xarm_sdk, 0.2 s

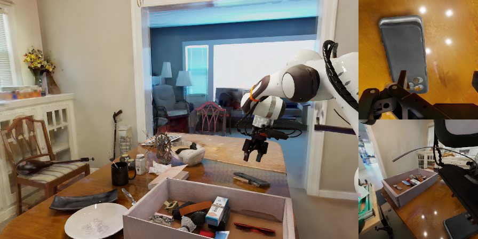R 416 -585 117, 16 19 -97, 46 85 25, 87. Camera 197 548 539, 47 -86 -19, -88 -48 -1
arm.set_servo_cartesian([415.8, -585.0, 116.6, 165.5, 2.9, 150.9])
arm.set_gripper_position(850)

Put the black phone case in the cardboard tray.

arm.set_servo_cartesian([417.7, -613.8, 93.7, 165.0, 2.5, 154.7])
